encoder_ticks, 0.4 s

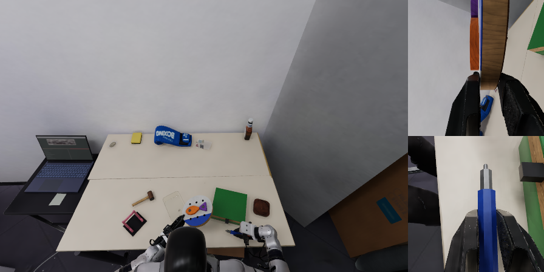R joints 10 -67 1 6 30 -16 74, 182 -212 46, 16 78 -60, 98 -19 1, 16. L joints 9 61 -36 -56 40 14 13, 212 42 195, 74 -67 10, -15 -30 -94, 16. Camera -62 -44 1023, 69 -2 -73, -3 -100 0
2158,1289,2055,2117,2392,1861,2890,16,2147,2742,1634,1406,2500,2209,2196,16

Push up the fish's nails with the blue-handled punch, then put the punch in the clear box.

2141,1373,2079,2074,2524,1838,2860,0,2147,2742,1634,1406,2500,2209,2196,0
